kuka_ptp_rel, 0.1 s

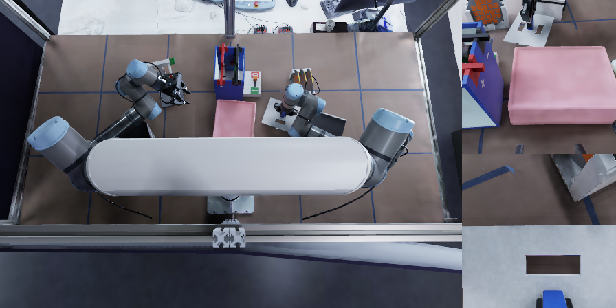R joints 38 -76 107 -83 115 -278, 422 -311 75, 0 0 -100, -37 -93 0, 23. L joints -54 -109 -110 -125 -145 18, 434 205 302, -6 -57 -82, -99 11 0, 52. Camera -141 -15 1607, 21 1 -98, -1 -100 -1

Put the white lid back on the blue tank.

R: PTP_REL {A1 0.36, A2 0.11, A3 0.43, A4 -0.48, A5 0.30, A6 0.63}
R: GRIP(0.0)
